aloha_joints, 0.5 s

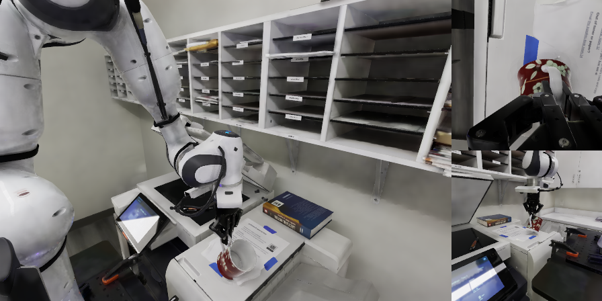R joints 12 9 -22 -150 11 159 68, 424 -86 123, 0 2 -100, 100 1 0, 14. Camera 11 -460 616, 70 63 -34, 67 -74 -1
[0.208, 0.163, -0.388, -2.615, 0.190, 2.771, 1.185, 0.16]

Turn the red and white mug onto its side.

[-0.060, 0.224, -0.365, -2.414, 0.692, 2.280, 0.537, 0.00]
